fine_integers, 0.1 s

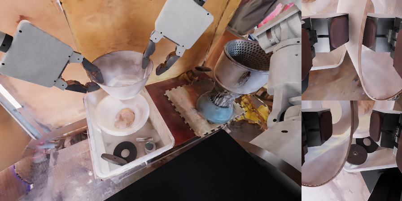R 491 -270 613, 26 41 -88, -46 -74 -48, 59. L 541 -43 580, 7 -62 -78, 18 -76 62, 15. Base. Head -29 48. Camera 54 -29 956, 58 -32 -75, -48 -88 0
49070,-26991,61344,-25499,7300,-1924,5852,54061,-4268,58028,24575,2491,115,1543,0,0,0,-5039,8395

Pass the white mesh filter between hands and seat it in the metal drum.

49210,-26850,60943,-25499,7300,-1924,5833,54068,-4291,58043,24572,2484,121,1524,-4,-1,-6,-5031,8399
